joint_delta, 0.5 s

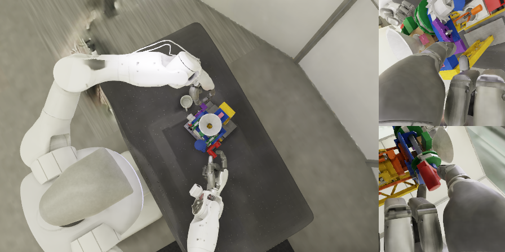R joints 83 -59 -18 101 14 0 18, 490 -88 261, 14 92 36, -70 -16 69, 31, tips -49 -78 196, -46 -116 195, -23 -77 97, -4 -81 91, 15 -88 82. L joints 123 -29 -34 67 -21 39 -29, 553 112 313, -32 -37 -87, 89 20 -42, 15, tips -41 85 194, -40 109 194, -21 75 100, -1 76 94, 18 83 84. Camera 385 -87 1322, 8 14 -99, 87 -50 0

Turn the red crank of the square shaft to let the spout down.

R481498527503495494486479t503493497i503508497 L510505488496521493511485t504508495i503490494r500500500
